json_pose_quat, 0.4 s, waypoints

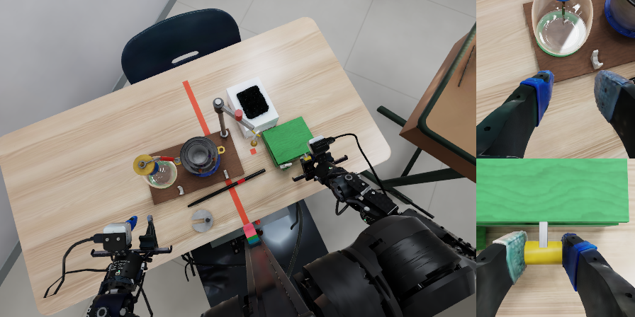R 193 -253 49, 58 -1 -82, -2 -100 0, 22. L 210 221 191, 73 -28 -62, -36 -93 0, 31. Camera 144 1 770, 18 -8 -98, -41 -91 0
{"right": {"position": [0.193, -0.253, 0.049], "rotation": [0.002, 0.953, -0.010, 0.302], "gripper": 0.022}, "left": {"position": [0.210, 0.221, 0.191], "rotation": [0.080, 0.885, -0.166, 0.428], "gripper": 0.031}}

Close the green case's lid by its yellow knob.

{"right": {"position": [0.191, -0.254, 0.035], "rotation": [0.001, 0.954, -0.012, 0.300], "gripper": 0.000}, "left": {"gripper": 0.032}}
